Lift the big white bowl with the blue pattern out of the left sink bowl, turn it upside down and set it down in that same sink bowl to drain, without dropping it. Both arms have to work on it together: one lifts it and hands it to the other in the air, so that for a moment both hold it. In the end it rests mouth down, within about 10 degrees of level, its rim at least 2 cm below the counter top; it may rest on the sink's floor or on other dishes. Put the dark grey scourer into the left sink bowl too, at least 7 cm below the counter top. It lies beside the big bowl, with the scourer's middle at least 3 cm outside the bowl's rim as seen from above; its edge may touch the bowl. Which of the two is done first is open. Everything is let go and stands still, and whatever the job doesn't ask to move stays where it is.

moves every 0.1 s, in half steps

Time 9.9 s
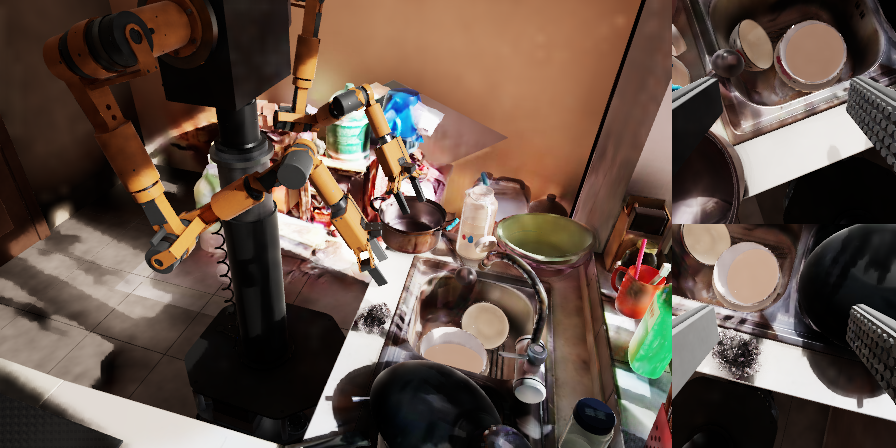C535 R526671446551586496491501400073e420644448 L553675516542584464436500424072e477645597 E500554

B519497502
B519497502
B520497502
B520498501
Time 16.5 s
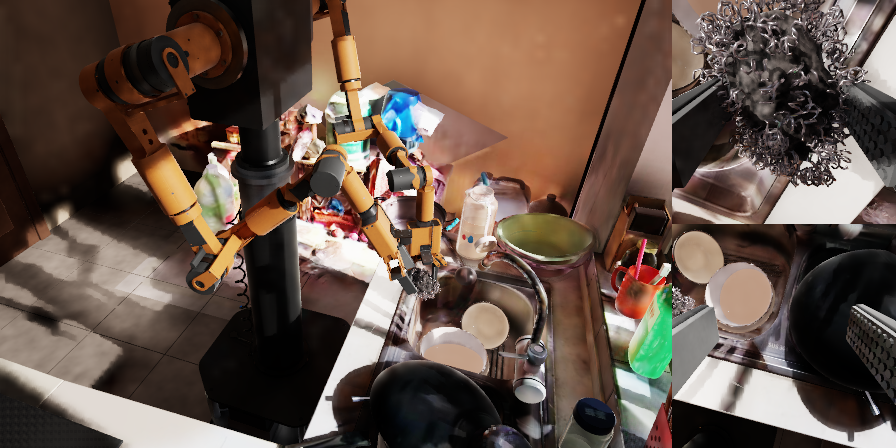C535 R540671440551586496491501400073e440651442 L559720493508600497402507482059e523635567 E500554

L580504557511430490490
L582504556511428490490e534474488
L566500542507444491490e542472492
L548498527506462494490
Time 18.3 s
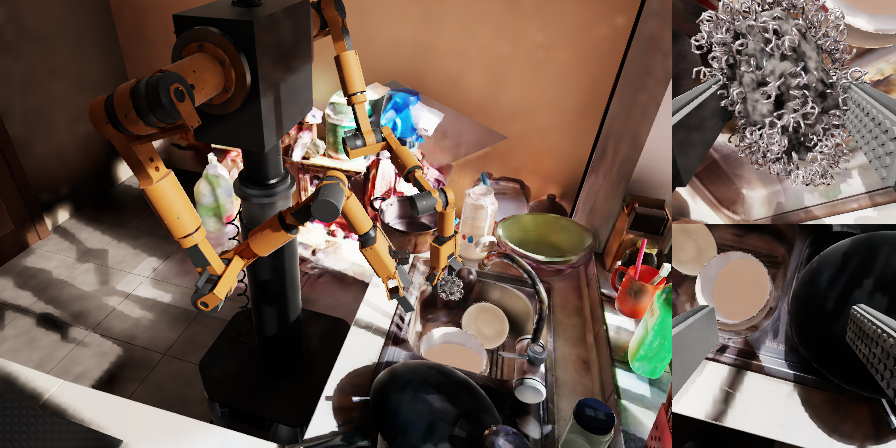C535 R540685440551586496491501400073e440665442 L576735505512599511425517436059e529644563 E500554

R500534500e500536500 L500536500e501536502
R500536500e499536498 L501536502e501536502
R500536500e497536499 L501534502e499536503
R500534500e498536501 L500536500e498536501
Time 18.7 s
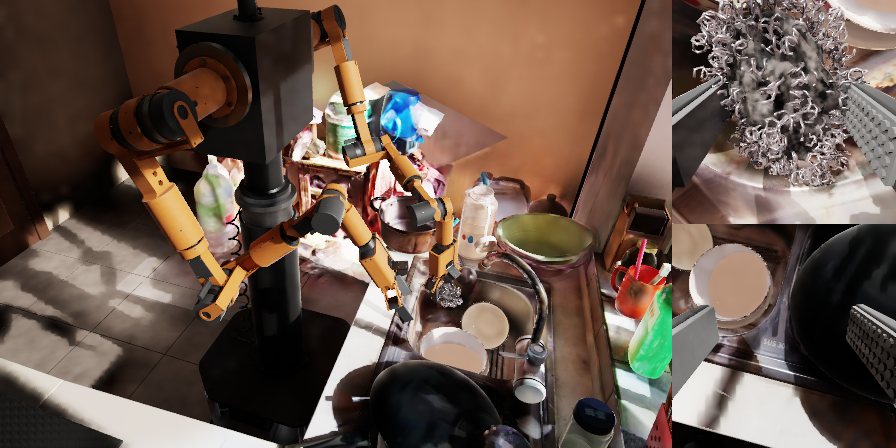C535 R540692440551586496491501400073e440671442 L576742505512599511425517436059e529650563 E500554

R500522500e500524500 L500524500e500524500
R500512500e498512501 L501512502e501512502
R500506500e500508500 L500506500e501508502
R502506499e502508499 L500506500e501510502
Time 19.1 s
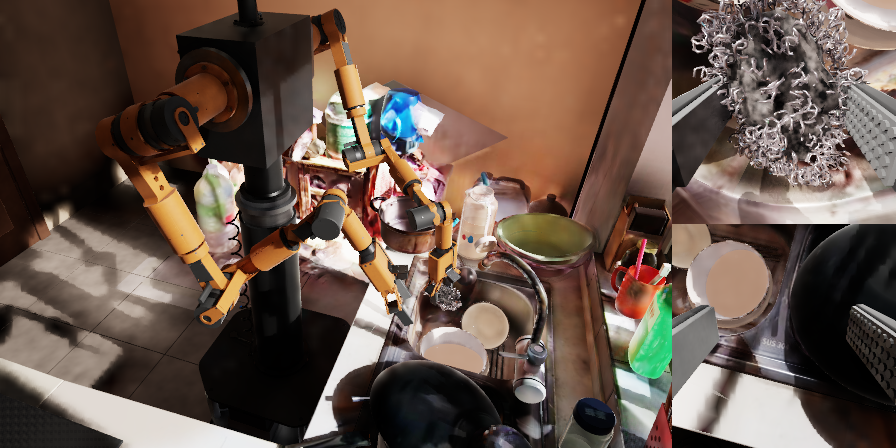C535 R540695439551586496491501400073e440674442 L576744505512599511425517436059e529653563 E500554

R500506500e503510501 L500506500e501512502
R500506500e500508500 L500506500e499510503
R500506500e500508500 L500504500e501508502
R500506500e500508500 L500506500e501510502
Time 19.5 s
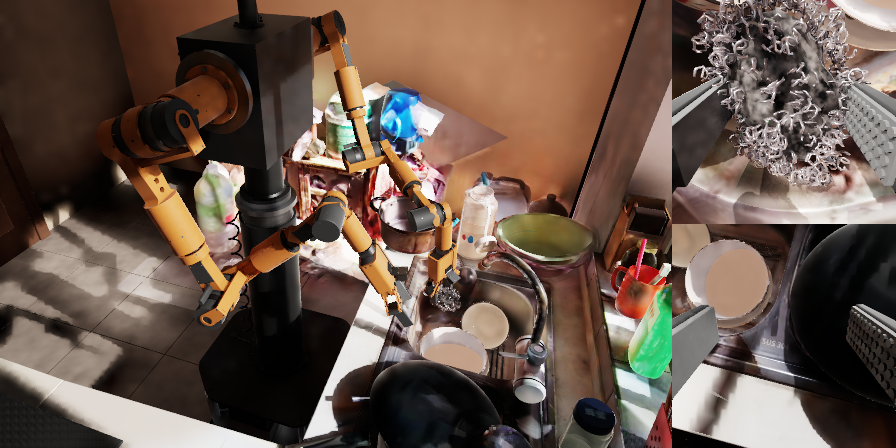C535 R540696439551586496491501400073e440675442 L576745505512599511425517436058e529654563 E500554

R500506500e502510499 L501506502e501512502
R500506500e500508500 L500508500e499510503
R500506500e500508500 L500506500e501508502
R500506500e502508499 L501506502e501510504
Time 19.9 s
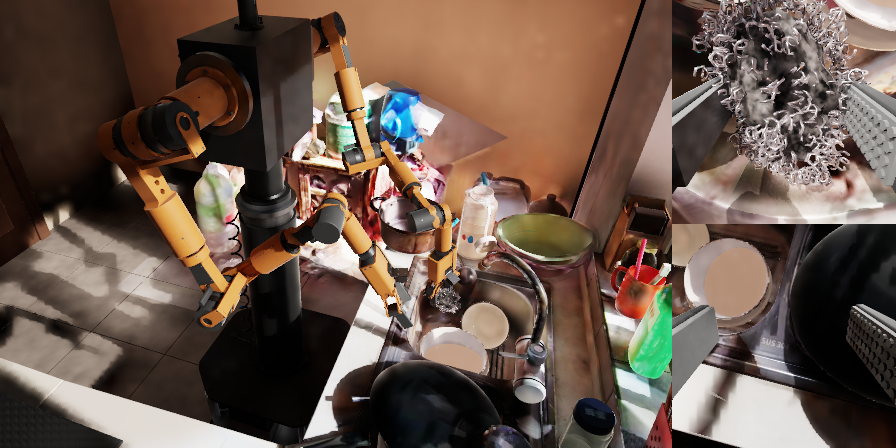C535 R540697439551586496491501400073e440676442 L576746505512599511425517436058e529654563 E500554

R500506500e503510501 L500506500e501514504
R500506500e500508500 L500506500e501510502
Re500504500 Le499506503
Re502504499 Le499506503
Re502504499 Le499506503
Re503504501 Le501506504
Re503504501 Le501506504
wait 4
L503522503
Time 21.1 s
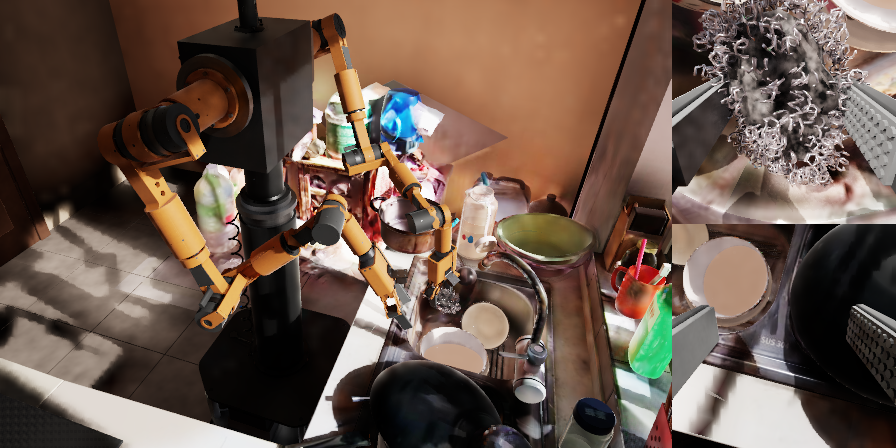C535 R540697439551586496491501400073e439677442 L576748505512599511425517436058e529655563 E500554

L506542506
L509562507
L511576507499500498490
L509570507e515476478
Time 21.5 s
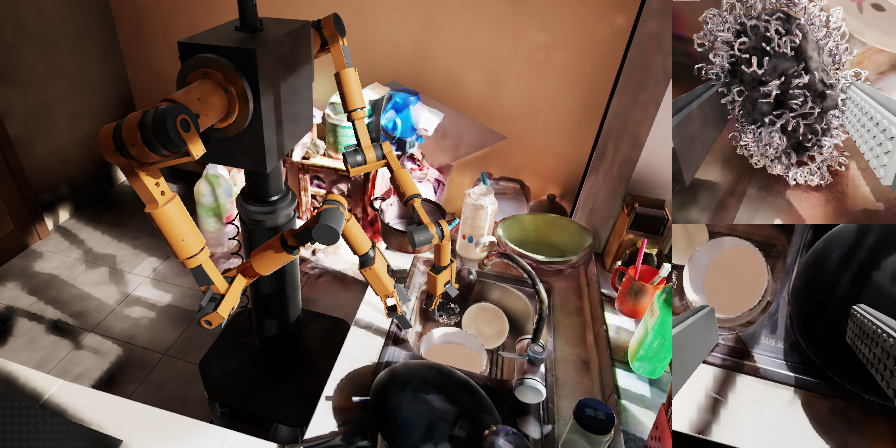C535 R540697439551586496491501400073e440677442 L578762507513599511425517436058e530653560 E500554

L507562508e518464466
L510550505
L507540502
L505530502
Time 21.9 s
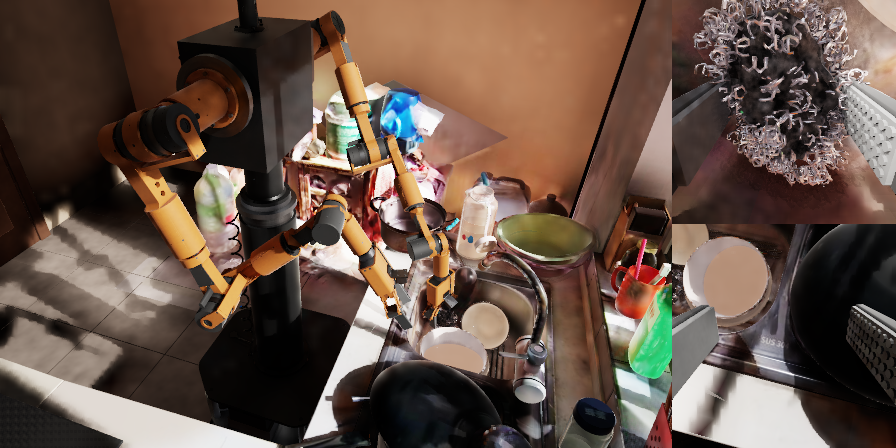C535 R540697439551586496491501400073e440677442 L579771509513599511425517436058e532645553 E500554

Re506510500 L506522500e505494485
L503514501
L502504499
hold
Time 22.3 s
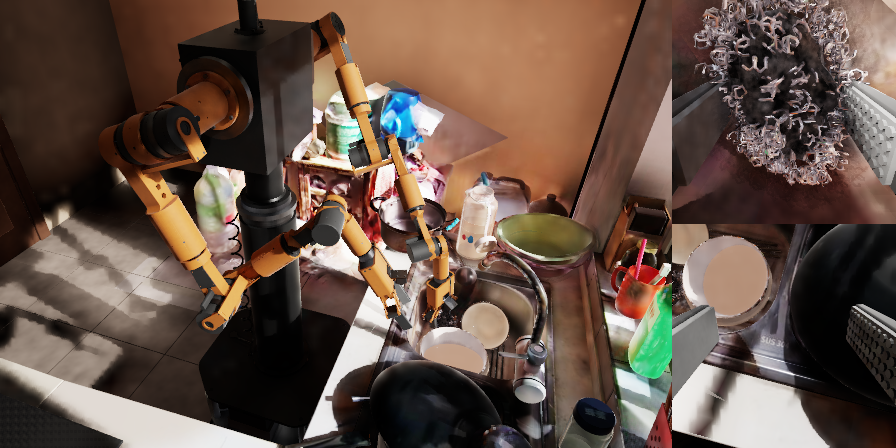C535 R540698440551586496491500400073e440678442 L580774509514599510425517436058e533644551 E500554

hold
hold
L500500500500500500514
L500500500500500500511
L500502500500500500510
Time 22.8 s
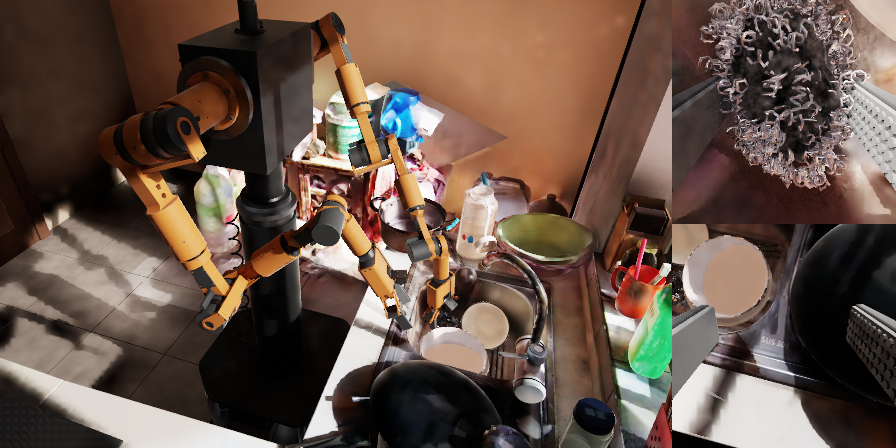C535 R540698440551586496491500400073e440678442 L580774508514599510425517436064e533644551 E500554

hold
hold
hold
hold
